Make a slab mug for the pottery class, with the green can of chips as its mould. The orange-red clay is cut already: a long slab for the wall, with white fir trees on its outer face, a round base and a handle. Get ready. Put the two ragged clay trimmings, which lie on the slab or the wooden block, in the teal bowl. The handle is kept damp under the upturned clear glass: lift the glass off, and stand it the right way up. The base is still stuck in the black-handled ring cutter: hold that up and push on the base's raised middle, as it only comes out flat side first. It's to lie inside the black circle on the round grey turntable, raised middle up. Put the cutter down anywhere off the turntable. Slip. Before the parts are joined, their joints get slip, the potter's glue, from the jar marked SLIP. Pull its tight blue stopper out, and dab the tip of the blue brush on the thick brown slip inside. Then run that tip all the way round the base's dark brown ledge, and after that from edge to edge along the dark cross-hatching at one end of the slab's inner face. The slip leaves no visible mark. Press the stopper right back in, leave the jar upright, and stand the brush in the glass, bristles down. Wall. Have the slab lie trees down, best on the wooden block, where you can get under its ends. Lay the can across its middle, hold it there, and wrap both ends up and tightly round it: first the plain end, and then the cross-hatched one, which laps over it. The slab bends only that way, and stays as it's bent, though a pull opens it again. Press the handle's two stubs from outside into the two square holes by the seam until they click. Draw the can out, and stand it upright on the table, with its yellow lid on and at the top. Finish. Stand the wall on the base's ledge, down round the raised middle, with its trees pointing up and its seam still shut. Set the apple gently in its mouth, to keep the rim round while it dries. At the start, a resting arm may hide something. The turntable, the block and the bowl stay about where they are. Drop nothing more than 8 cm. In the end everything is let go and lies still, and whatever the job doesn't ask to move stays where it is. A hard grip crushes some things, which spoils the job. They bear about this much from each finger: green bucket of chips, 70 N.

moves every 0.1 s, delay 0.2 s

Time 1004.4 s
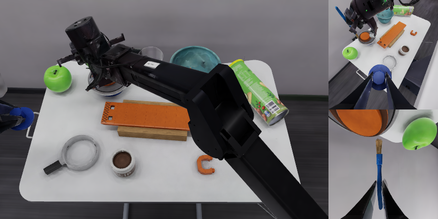C558 R445638391458550576412499453011 L422627325562568540557497418025

R499506499
R499508499
R499506500
R499504500
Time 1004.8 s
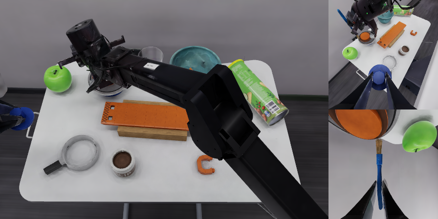C558 R445640391459550576412499453011 L422627325562568540557497418025

R500504499
R500504499
R500504499
R500504499
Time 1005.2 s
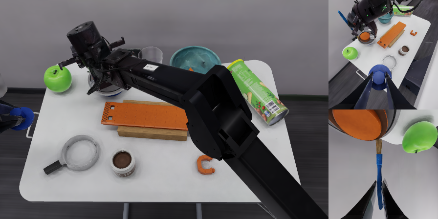C558 R444640391458549576412498453011 L422627325562568540557497418025

R500504498
R500504498
R500504499
R500504499
R500504498
R501504498
R501504499
R500504498
R501504498
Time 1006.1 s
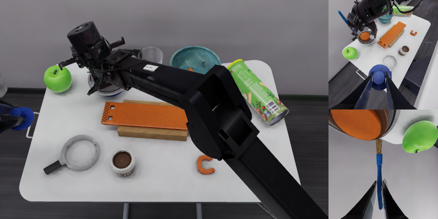C558 R444640391458549576412498453011 L422627325562568540557497418025

R501504498
R501504498
R501504498
R501504498
R501504498
R501504498
R500504498
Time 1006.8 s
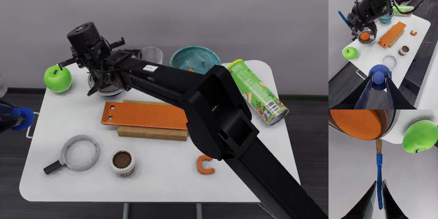C558 R444640391458548577412498453012 L422627325562568540557497418025

R501504499
R501503499
R501504499
R500504498
R501503499
R500503499
R500504498
R501504499
R501503499
R500503499
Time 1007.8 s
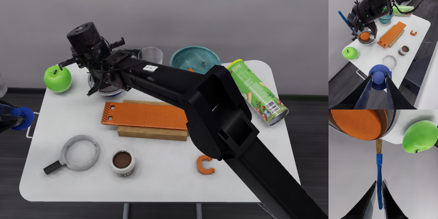C558 R444640391458549577412498453012 L422627325562568540557497418025

R502503498
R504503497
R507504495
R508503495
R507503496
R507503497
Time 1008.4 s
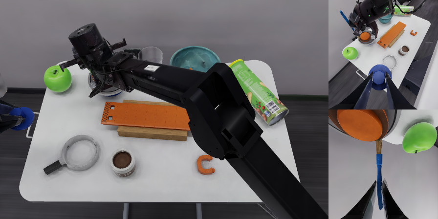C558 R446640390458548577412498453012 L422627325562568540557497418025

R505503499
R503503500
R501502501
R501501502
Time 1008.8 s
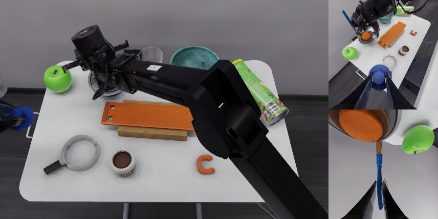C558 R447640389458549577412498453012 L422627325562568540557497418025

R500494502
R500487502
R500484502
R499480503
